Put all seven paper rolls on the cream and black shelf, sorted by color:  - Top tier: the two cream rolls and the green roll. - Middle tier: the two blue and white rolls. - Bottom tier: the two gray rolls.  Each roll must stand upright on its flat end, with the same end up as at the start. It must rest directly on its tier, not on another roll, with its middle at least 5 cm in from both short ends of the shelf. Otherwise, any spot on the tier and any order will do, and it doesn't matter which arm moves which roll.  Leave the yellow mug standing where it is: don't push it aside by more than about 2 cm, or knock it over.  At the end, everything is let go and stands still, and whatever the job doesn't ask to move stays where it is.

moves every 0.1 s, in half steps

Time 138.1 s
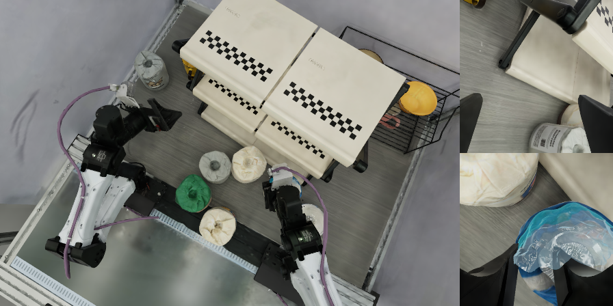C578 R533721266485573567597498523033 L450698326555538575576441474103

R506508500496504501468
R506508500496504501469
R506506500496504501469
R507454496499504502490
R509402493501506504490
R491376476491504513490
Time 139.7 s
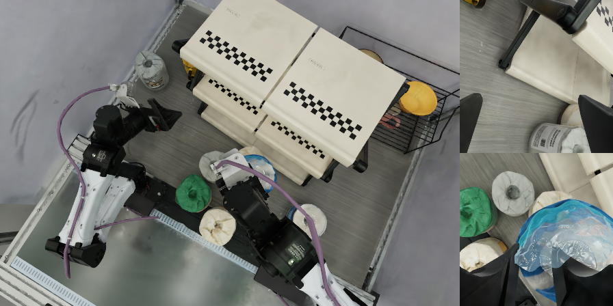C578 R501665269472566570585483549031 L450698326555538575576441474103

R444390645575486449490
R483414651558492465490
R515436646543494477490
R546452618526502490490
R556458594518506499490
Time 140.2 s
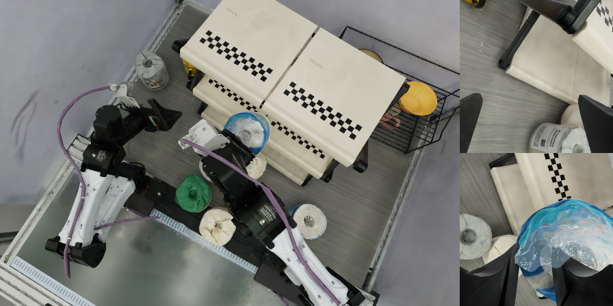C578 R499661293481555581575455548031 L450698326555538575576441474103

R531456556516502504490
R506456529514498506490
R497456518512498507490
R494458516512498507490
R498460515512500507490
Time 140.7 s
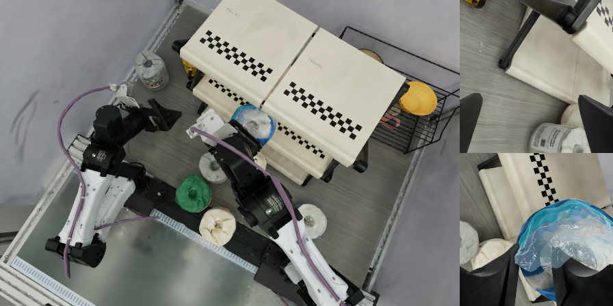C578 R502660297481554582575454548031 L450698326555538575576441474103

R499462513512500507490
R499464513512502507490
R499464513512502507490
R499464513512502507490
R499464513510502507490
R501464512510502507490
R501466512510502507490
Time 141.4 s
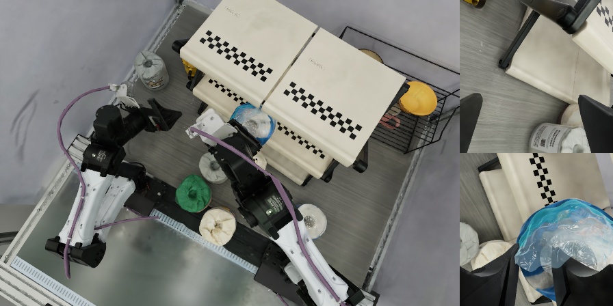C578 R502659297480554582575454548031 L450698326555538575576441474103

R499470511510502505490
R498472509510500505490
R498472509510502505490
R501472510507502504490
R502474508507502504490
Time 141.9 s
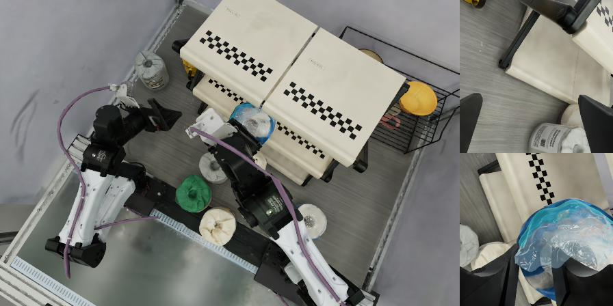C578 R502659297480553583575454547031 L450698326555538575576441474103

R503474510507502504490
R502476508507502504490
R502478508507502504490
R502478508507502504490
R504478507507502504490
R502478508507502504490
R502478508507502504490
R502478508507502504490
R519486524502502501490
R535496542499502498490
R541512555
R544532558496502495490
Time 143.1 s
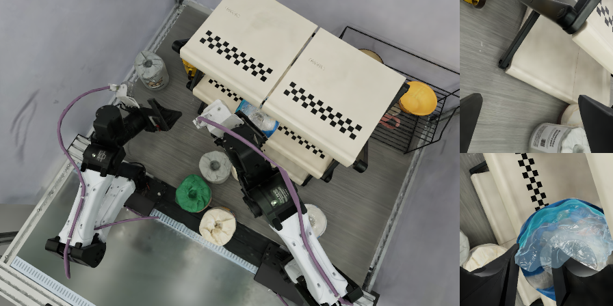C578 R505659302481553583576454547031 L450698326555538575576441474103

R529522537499498498490
R518512520504496501490
R509506508505494503490
R505498503507496504490
R506482498508498506514
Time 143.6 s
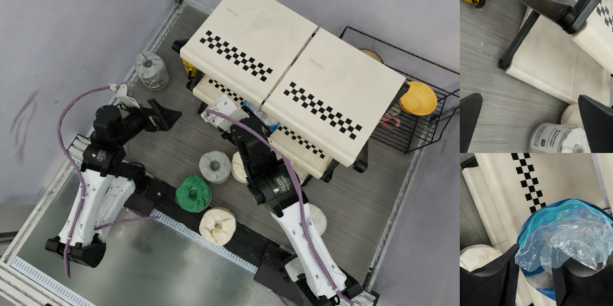C578 R509664306482555582575454548031 L450698326555538575576441474103

R507478496508500506514
R508478498507500504514
R509484495
R510494493
R512500490
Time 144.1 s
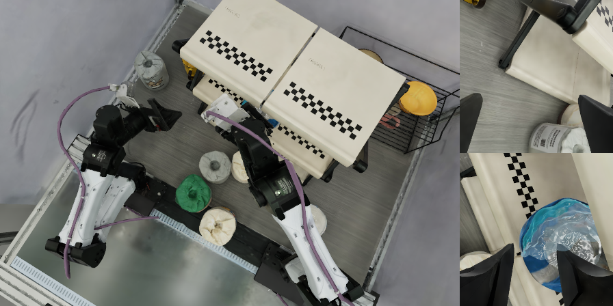C578 R508661307480551584575453546044 L450698326555538575576441474103

R512502490
R516498456489506497511 L502504493495500505467
R521496421479510491511 L504510484491500511467
R522472396477512494508 L505512476488498516477
R518446380482514501500 L508506471487500520500
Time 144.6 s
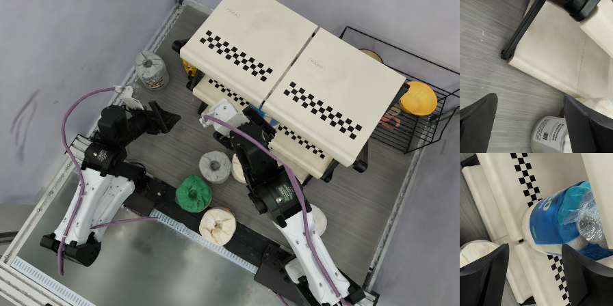C578 R509658301483554582575453547055 L452701323554545571579443476070

R535476361479522512500 L513494459487502527500
R559522342471534521500 L517490451487502533500
R590572343465546529515 L525492441486506537500
R605600358466554533515 L522496440486504539500
R610618377468560534511 L516498446491500540500
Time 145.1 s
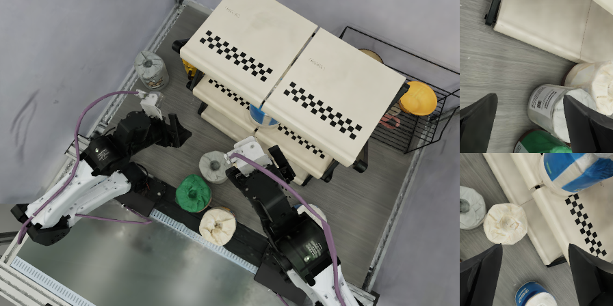C578 R518660275487560579588470538069 L461701310554561558584457467070

R609628386470562534500 L513498451495496539500
R611638385470566527500 L513496451502496537500
R611642379470568525500 L513492452506494536500
R606642382473566522500 L514490454514494534500
R601640388477568521500 L516488456517494530500
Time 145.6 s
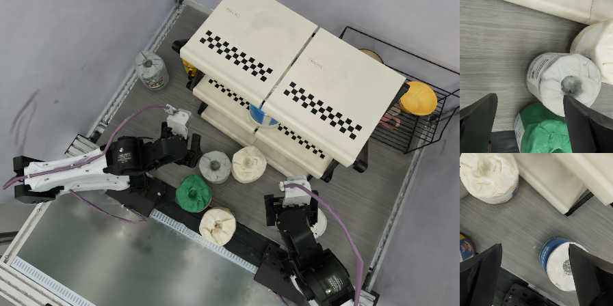C578 R538683254502568574599490507070 L470704295542575551588479458070

R592640399483566520500 L521494459522494527500
R584640407484562517500 L528500459526496524500
R568634433487552514500 L528516475524496518500
R554632457488542510500 L530528487522496512500
R534612482489526505500 L515536515519494507500
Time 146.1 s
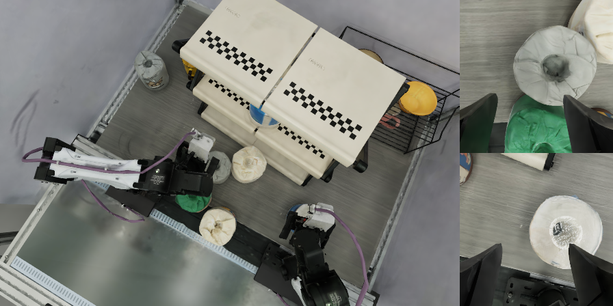C578 R553707241518571568597499475070 L477710285533577555587497451070

R518594499489516505500 L506542527516492504500
R505556505493506504500 L496532528511494501500
R499532502495502504500 L496514522511496501500
R497516497 L500498521510496499500
R498516492494500502500 L497494518508496500500
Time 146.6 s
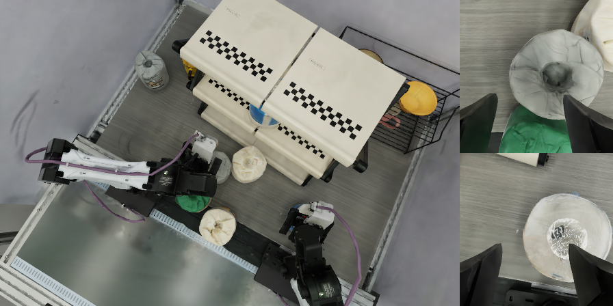C578 R554714242520571567595501470070 L478715285533576557588498453070

R499520490490500501500 L493496519509496502500
R501520487489500499500 L491496519509496504500
R501520487489500499500 L491496519509498504500
R500522485489500499500 L488496518509498504500
R502522487489502499500 L488496518509498504500
R502522487489502499500 L488496518509498504500
R502522487489502499500 L488496518509498504500
R502522487489502499500 L488496518509496504500
R502522485489502499500 L488498518510496505500
R502520487489500499500 L488498518510496505500
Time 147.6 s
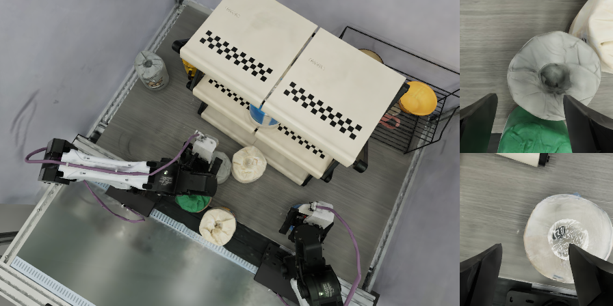C578 R554715243520571567596501470070 L479715286533575557588497452070

R502516487489500499500 L488498518510496505500
R502514487492500500500 L488496518509496504500
R502514487492500500500 L488496518509496504500
R501514487492500500500 L488496516509498504500
R503514489491500498500 L488498516507498504500
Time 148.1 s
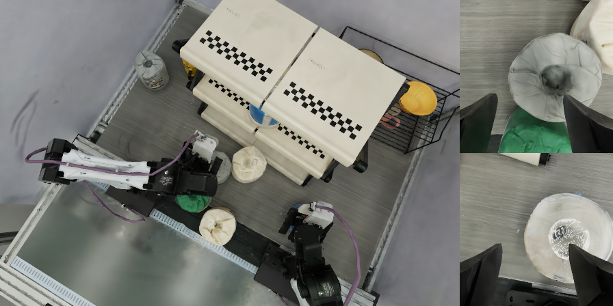C578 R554715242520571567596501471070 L479714286533575558588498453070

R503514489491500498500 L487498514507498504500
R503514489491500498500 L487498514507498504500
R503514489491500498500 L489498513507498504500
R503514489491500498500 L489498513507498504500
R503512489491500498500 L489498513507498504500
R503510489492500500500 L489498512507498504500
R502508491494502500500 L489498512507498504500
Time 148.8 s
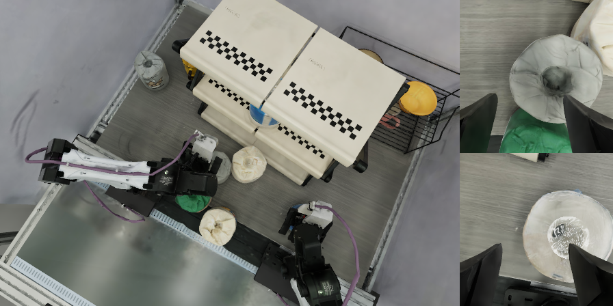C578 R554716242520573566596500471070 L479714286533574558588498453070

R502506493 L489498512505498505500
R500504494 L488500510505498505500
R501504496 L488500510504500505500
R501504496 L490500509
R505522496494502500500 L486514523508498506500
R508540498492502500500 L483528536513496509500
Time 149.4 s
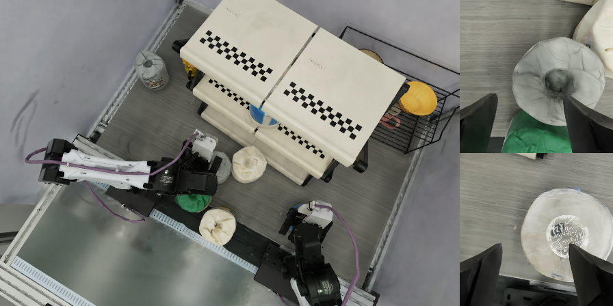C578 R554717241520573565596500470070 L478714287532574559588499453070

R507552504494502502500 L488542532510498507500
R506548515 L498546523505500503500
R501540516501498502500 L510540512500502500500
R497538511 L509538508498504501500
R495530505497496503500 L505530505497504503500
